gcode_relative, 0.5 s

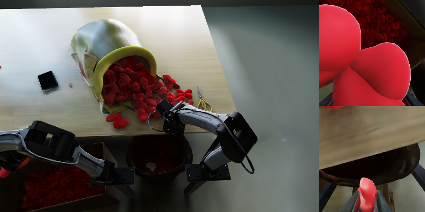R 195 -73 67, 12 0 -99, -27 -96 -3, 16. L 60 595 124, 7 14 -99, 83 -56 -2, 52. Camera -189 17 898, 55 -3 -83, -4 -100 0

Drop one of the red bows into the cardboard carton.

T1 G91 G1 X-11.6 Y8.9 Z2.8 A0.1 B0.1 C1.7 S38.1
T2 G91 G1 X-10.0 Y13.5 Z-0.1 A0.0 B-0.1 C0.7 S73.8
